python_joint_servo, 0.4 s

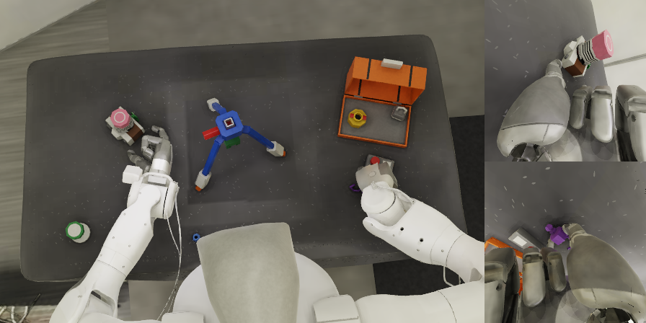R joints 73 -81 -18 117 -108 15 -39, 346 -341 20, -6 -25 -97, -99 17 1, 34, tips -50 -76 196, -46 -117 196, -23 -77 97, -4 -81 91, 15 -88 82. L joints 23 -37 48 90 129 18 11, 536 259 41, 71 63 -32, 66 -75 2, 76, tips -55 55 200, -54 146 199, -21 75 100, -1 76 94, 18 83 84. Camera 75 26 1538, 24 -2 -97, -10 -100 0
right.servo_j([1.273, -1.407, -0.312, 2.045, -1.882, 0.254, -0.687])
right.gripper.move(0.034)
right.move_thumb(-0.050, -0.076, 0.196)
right.move_index(-0.046, -0.117, 0.196)
right.move_middle(-0.023, -0.077, 0.097)
right.move_ring(-0.004, -0.081, 0.091)
right.move_little(0.015, -0.088, 0.082)
left.servo_j([0.394, -0.640, 0.845, 1.566, 2.258, 0.322, 0.191])
left.gripper.move(0.076)
left.move_thumb(-0.055, 0.055, 0.200)
left.move_index(-0.054, 0.146, 0.199)
left.move_middle(-0.021, 0.075, 0.100)
left.move_ring(-0.001, 0.076, 0.094)
left.move_little(0.018, 0.083, 0.084)

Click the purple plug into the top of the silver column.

right.servo_j([1.313, -1.455, -0.286, 2.099, -1.861, 0.316, -0.674])
right.gripper.move(0.019)
right.move_thumb(-0.050, -0.075, 0.197)
left.gripper.move(0.079)
left.move_thumb(-0.055, 0.056, 0.200)
left.move_index(-0.054, 0.145, 0.199)
